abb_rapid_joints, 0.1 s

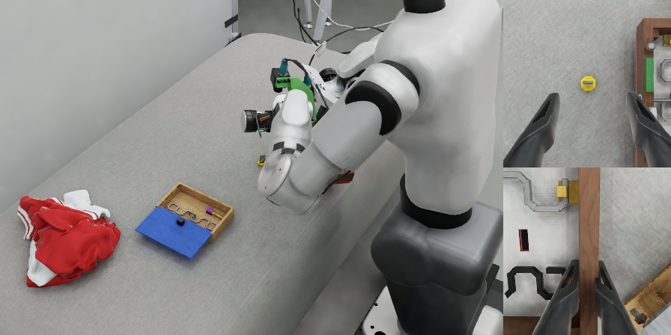R joints -40 -55 77 -13 49 -17 35, 234 -151 32, 40 24 -89, 67 -73 10, 9. L joints -39 21 -62 -13 -28 19 56, 261 -18 111, 52 -46 -72, -73 -68 -8, 40. Camera -232 934 895, 38 -67 -64, -87 -50 1
T_ROB_R: MoveAbsJ [-39.6,-55.2,77.3,-13.1,49.4,-17.3,35.0], vmax, fine, tool0;
T_ROB_R: g_MoveTo 9.0;
T_ROB_L: MoveAbsJ [-38.8,20.8,-62.4,-13.4,-28.2,19.5,55.7], vmax, fine, tool0;
T_ROB_L: g_MoveTo 39.8;

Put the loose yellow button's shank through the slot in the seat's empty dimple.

T_ROB_R: MoveAbsJ [-39.9,-56.5,77.0,-15.7,49.6,-18.1,36.4], vmax, fine, tool0;
T_ROB_R: g_MoveTo 0.0;
T_ROB_L: MoveAbsJ [-38.8,20.8,-62.3,-13.4,-28.1,19.5,55.8], vmax, fine, tool0;
T_ROB_L: g_MoveTo 41.0;
